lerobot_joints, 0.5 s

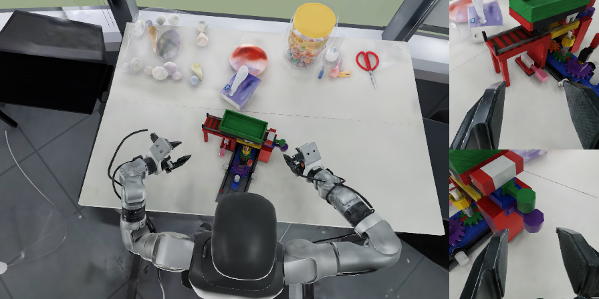R joints -52 -92 57 -24 89 12 -1, 330 -153 130, 72 47 -51, 54 -84 -1, 41. L joints -17 41 30 -27 -17 56 -67, 296 177 158, 63 -68 -38, -74 -68 0, 47. Camera -41 37 993, 39 2 -92, 9 -100 2
{"right_j1.pos": -52.1, "right_j2.pos": -91.8, "right_j3.pos": 57.3, "right_j4.pos": -23.6, "right_j5.pos": 89.1, "right_j6.pos": 11.9, "right_j7.pos": -1.3, "right_grip.pos": 48, "left_j1.pos": -16.7, "left_j2.pos": 41.1, "left_j3.pos": 29.5, "left_j4.pos": -27.2, "left_j5.pos": -17.2, "left_j6.pos": 55.9, "left_j7.pos": -67.0, "left_grip.pos": 55}

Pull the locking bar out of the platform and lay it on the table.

{"right_j1.pos": -49.8, "right_j2.pos": -89.8, "right_j3.pos": 58.9, "right_j4.pos": -22.8, "right_j5.pos": 85.8, "right_j6.pos": 8.5, "right_j7.pos": -3.1, "right_grip.pos": 48, "left_j1.pos": -16.7, "left_j2.pos": 41.1, "left_j3.pos": 29.5, "left_j4.pos": -27.2, "left_j5.pos": -17.2, "left_j6.pos": 55.9, "left_j7.pos": -67.0, "left_grip.pos": 56}
